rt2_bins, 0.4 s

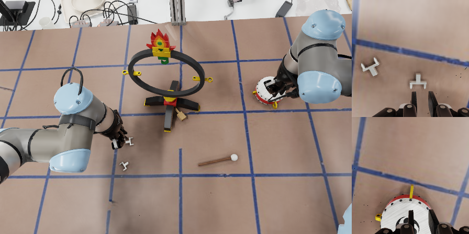R 574 -341 110, 2 -4 -100, -25 97 -4, 23. L 440 193 72, 4 -8 -100, 98 20 3, 19. Camera 188 -38 806, 40 6 -92, 0 -100 -7

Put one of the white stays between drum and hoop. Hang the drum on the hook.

0 128 127 128 128 127 127 187 128 128 128 127 127 129 198
